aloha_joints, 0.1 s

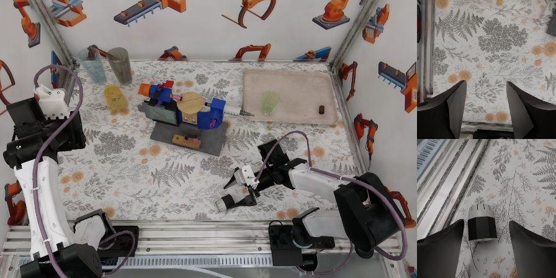R joints 27 74 23 -15 -68 -69, 117 -83 73, -29 89 -34, 94 33 8, 59. L joints 23 54 61 -53 12 14, 237 376 234, 71 6 -71, 9 -100 0, 51. Camera -172 7 954, 49 -2 -87, -1 -100 2
[0.406, 0.946, 1.068, -0.932, 0.203, 0.249, 0.54, 0.479, 1.287, 0.398, -0.254, -1.184, -1.205, 0.62]

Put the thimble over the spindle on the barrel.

[0.406, 0.946, 1.068, -0.932, 0.203, 0.249, 0.55, 0.436, 1.432, 0.494, -0.509, -1.286, -1.476, 0.61]
